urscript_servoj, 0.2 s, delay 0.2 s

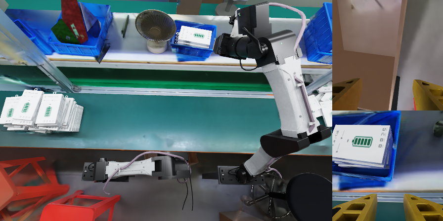R joints 23 106 129 -70 7 24, 431 -153 347, 67 16 -72, 1 -98 -21, 26. L joints -85 163 66 10 -9 -9, 53 5 -296, 17 -3 -99, -96 -24 -15, 51. Camera -15 51 823, 37 -1 -93, 2 -100 2
servoj([0.3927, 1.8470, 2.2449, -1.2151, 0.1212, 0.4230]) # right
rq_move(186) # right
servoj([-1.4908, 2.8517, 1.1443, 0.1744, -0.1579, -0.1588]) # left
rq_move(117) # left

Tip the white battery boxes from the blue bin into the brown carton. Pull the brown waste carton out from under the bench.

servoj([0.4151, 1.8951, 2.2891, -1.1812, 0.1745, 0.5008]) # right
rq_move(191) # right
servoj([-1.4486, 2.9318, 1.2011, 0.2377, -0.0679, -0.0438]) # left
rq_move(118) # left
